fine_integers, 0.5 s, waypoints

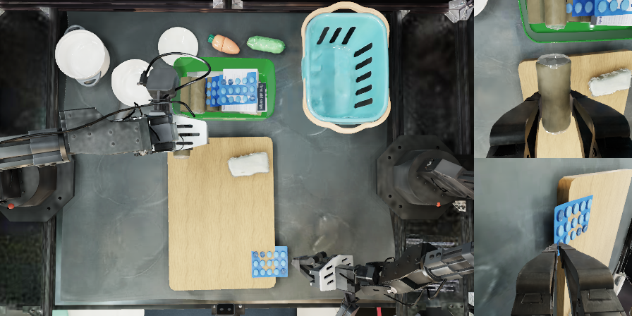R -200 -164 42, -5 72 -69, -4 69 72, 0. L 85 93 150, 9 -13 -99, 0 -99 13, 26. Camera 16 -9 868, 4 -2 -100, 0 -100 2
-20013,-16427,4232,831,-28639,-12176,0,8518,9349,15028,30091,33,1425,2629

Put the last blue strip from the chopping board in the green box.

-20478,-15413,2346,-126,-28947,-12278,3300,8519,9343,15029,30108,49,1427,1536
